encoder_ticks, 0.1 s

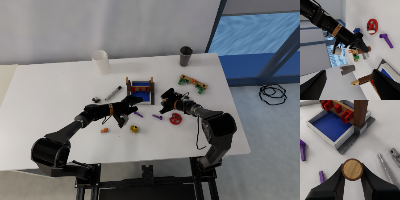R joints 18 99 -42 -78 -19 61, 362 -128 74, 53 45 -71, 63 -78 -2, 25. L joints -20 85 -43 82 -48 39, 285 21 209, 31 -88 -36, -5 36 -93, 83. Camera -124 -39 979, 49 0 -87, -5 -100 -3
2256,3178,1573,1165,1836,2743,25,1821,3016,1563,2978,1504,2490,83

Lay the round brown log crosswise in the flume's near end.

2251,3139,1568,1079,1823,2838,0,1778,3057,1537,2934,1534,2515,85
